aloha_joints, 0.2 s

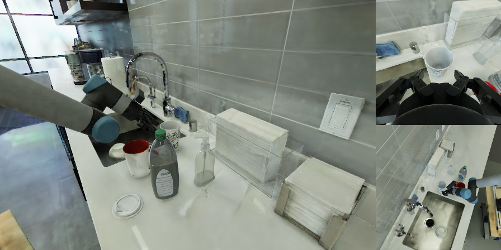R joints -189 -74 117 -174 -112 23, 628 -51 109, 54 -46 -71, -64 -77 0, 85. Camera 163 -550 461, 72 53 -45, 59 -81 -2
[-3.292, -1.293, 2.044, -3.031, -1.946, 0.407, 1.00]

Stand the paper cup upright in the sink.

[-3.327, -1.190, 2.002, -3.102, -1.923, 0.379, 1.00]
